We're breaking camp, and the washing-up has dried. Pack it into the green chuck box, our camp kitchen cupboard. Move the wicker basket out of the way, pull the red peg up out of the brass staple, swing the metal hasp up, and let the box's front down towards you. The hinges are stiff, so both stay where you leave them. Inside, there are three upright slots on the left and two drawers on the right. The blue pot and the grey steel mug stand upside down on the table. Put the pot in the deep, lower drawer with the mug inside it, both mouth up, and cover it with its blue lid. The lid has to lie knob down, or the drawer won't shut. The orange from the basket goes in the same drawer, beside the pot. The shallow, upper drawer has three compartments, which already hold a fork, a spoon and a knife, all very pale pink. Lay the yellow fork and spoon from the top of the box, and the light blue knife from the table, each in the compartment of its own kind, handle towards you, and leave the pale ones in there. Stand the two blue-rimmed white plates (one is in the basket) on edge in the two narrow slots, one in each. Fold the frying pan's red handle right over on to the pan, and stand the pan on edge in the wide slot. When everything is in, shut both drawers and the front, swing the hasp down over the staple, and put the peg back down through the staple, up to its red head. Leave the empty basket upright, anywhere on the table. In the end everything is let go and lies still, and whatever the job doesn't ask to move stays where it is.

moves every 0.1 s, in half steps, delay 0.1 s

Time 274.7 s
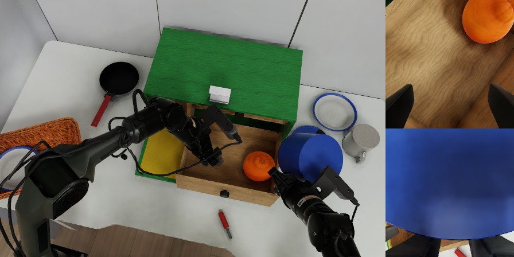C565 R550701311489578562570550449026 L509715335546588494547469417076

R449436521523500522490 L437494481482492504500
R447432521523500524490 L438490476482488502492
R441424521524498526490 L433486471482486500492
R431414523527498529490 L424480467479482498495
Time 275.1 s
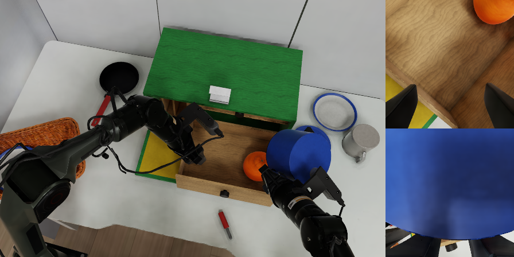C565 R541696312481572566563561452026 L498713333546589491553465423068

R428408519525498533490 L430472476481478496490
R428404515526498535490 L441468480480476492491
R435408512525498533490 L453466481481476490495
R429400501525496540490 L476452495485470485491
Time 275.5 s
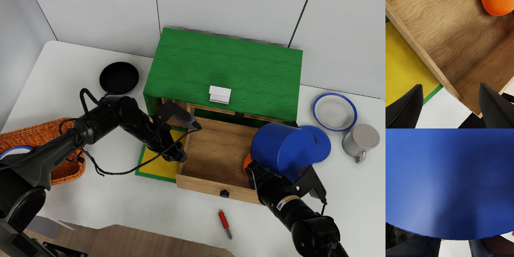C565 R530688313469563571552574457026 L487708332549587491561458432058

R421394494526496546490 L494438509490466480491
R417388483525494550490 L518418529494464473487
R417388476525492552490 L535406542497464468491
R431398474522492546490 L542404546501468467487
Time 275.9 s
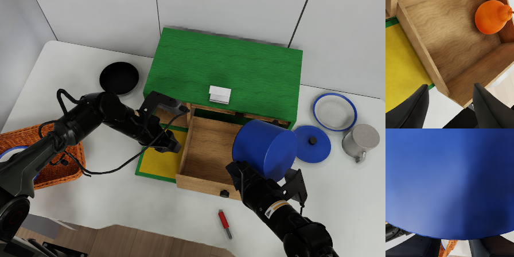C565 R517677310454550574534586463026 L485698334559581497566449445044

R446408475521492543490 L542406544504470469491
R453420473516494539490 L539412539502474471495
R472438481514496526490 L528438525500482480500
R468432476515494532490 L522424518499482474500
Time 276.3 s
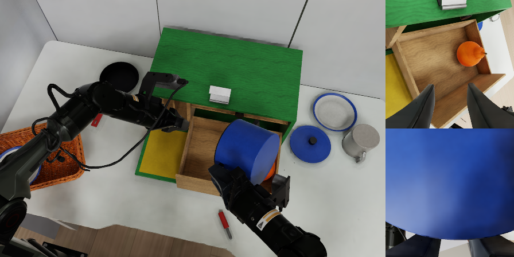C565 R508667305442534574516594469026 L491685342570571509566441454033

R459420468516492539490 L521402514499478467500
R449402462518490547490 L503386495496476460492
R449392462517488552490 L481386475491474459492
R457394468514490548490 L465422448487478466500
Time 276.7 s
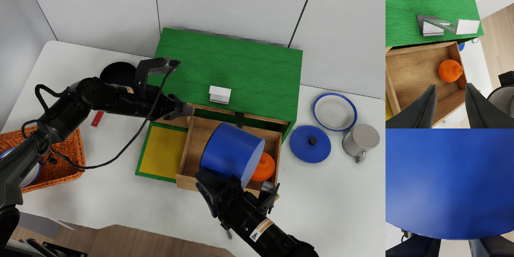C565 R500659299432520571499596472026 L493671343579559518561431461028

R463398471514492546490 L457460433482482471500
R470404476516492539490 L461484431481486477500
R483424487516496527490 L470496427477486476500
R495444497512500516490 L478500423474484473500
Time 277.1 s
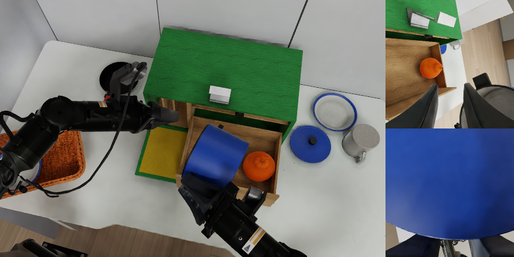C565 R494649295426503568480594474026 L486662332585548522553420472026

R500456500512500508490 L487504439479488476500
R500462502511502506490 L501500445474490475500
R502464502511502504490 L512498442471492471500
R502464502511502504490 L515498454475496477500
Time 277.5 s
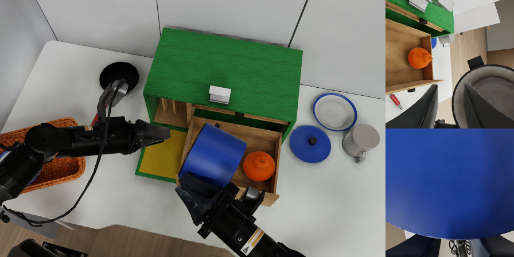C565 R493647294426500567477594474026 L483663323589540524544411486026

R502470502509502504490 L516498458473498479500
R502480500505502503490 L516498462474502481500
R502490500 L516500460472502481500
R502496500 L512500469479502486500
